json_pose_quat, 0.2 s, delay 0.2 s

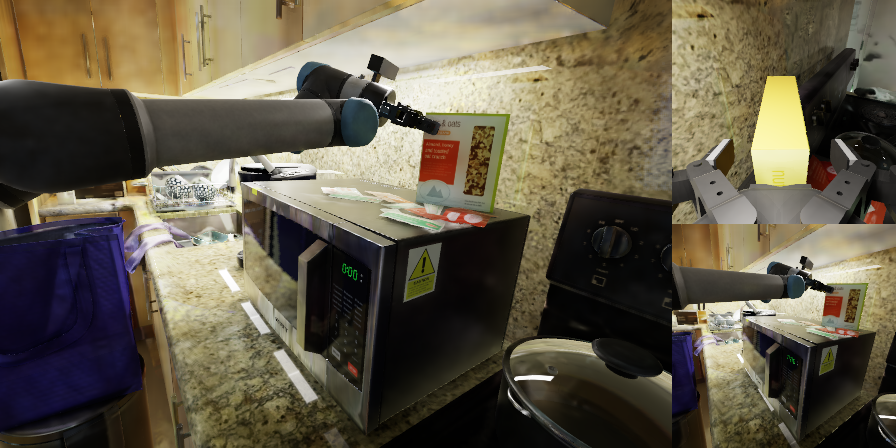R 898 -174 421, 26 -91 -31, -96 -27 0, 84. Camera 325 -457 403, 71 65 -27, 69 -73 5
{"arm": {"position": [0.898, -0.174, 0.421], "rotation": [0.354, 0.646, -0.488, 0.468], "gripper": 0.084}}

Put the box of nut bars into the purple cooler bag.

{"arm": {"position": [0.897, -0.174, 0.421], "gripper": 0.025}}
